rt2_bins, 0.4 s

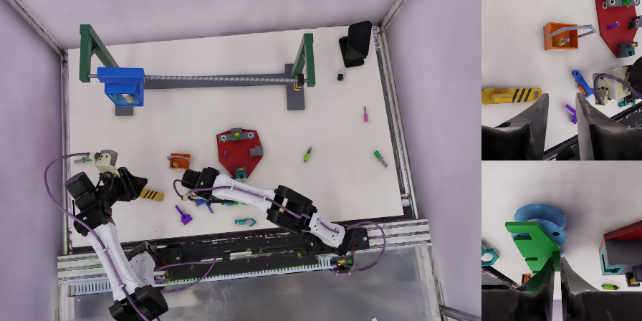R 187 8 35, -2 -19 -98, 100 -9 -1, 7. L 240 293 184, 62 -48 -61, -19 -86 48, 27. Camera 40 21 1391, 19 -3 -98, -10 -99 1

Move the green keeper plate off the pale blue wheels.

0 129 104 160 128 127 128 255 128 128 128 128 128 128 174
